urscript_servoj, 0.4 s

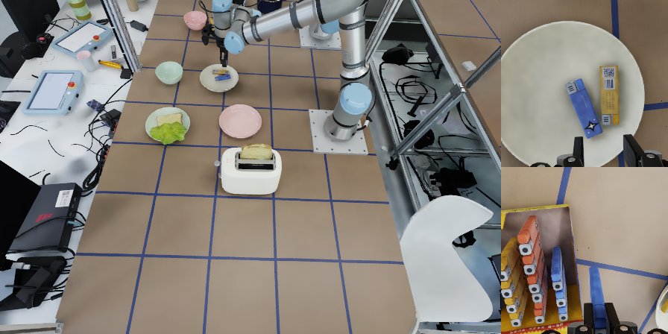R joints 88 -88 121 -139 -78 -197, 517 -205 166, 26 21 -94, -29 95 13, 12. L joints -105 -113 -98 -56 82 -13, 551 51 113, 0 -14 -99, -4 -99 14, 38. Camera 456 1138 999, -4 -49 -87, -100 -1 5
servoj([1.5302, -1.5388, 2.1192, -2.4176, -1.3533, -3.4318]) # right
rq_move(219) # right
servoj([-1.8306, -1.9715, -1.7070, -0.9828, 1.4378, -0.2278]) # left
rq_move(143) # left

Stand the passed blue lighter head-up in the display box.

servoj([1.5306, -1.5550, 2.1264, -2.4011, -1.4049, -3.4829]) # right
rq_move(255) # right
servoj([-1.8523, -1.9795, -1.6912, -1.0095, 1.4980, -0.4042]) # left
rq_move(142) # left
